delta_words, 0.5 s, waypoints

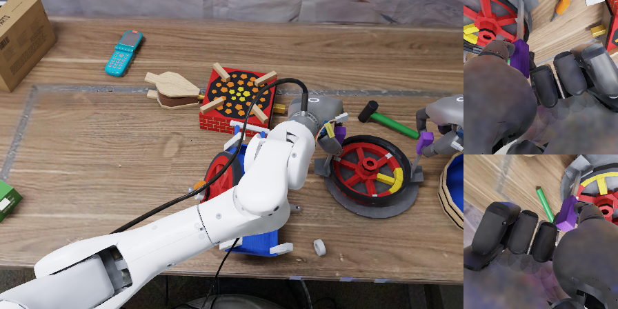R 382 713 513, 1 100 7, -17 7 -98, 18, tips -50 -146 237, -47 -173 236, -21 -141 139, -5 -146 136, 10 -155 126. L 218 727 528, 33 94 7, -1 -7 100, 18, tips -43 149 225, -44 177 225, -19 147 133, 3 148 132, 18 156 121. Camera 848, 1 83 56, 100 -1 0

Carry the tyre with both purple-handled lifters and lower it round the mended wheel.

R right 1 down 12 tipaway 0 close 18i500500500m500500500 L down 10 tipaway 0 close 18t500500500i500500500m500500500r500500500
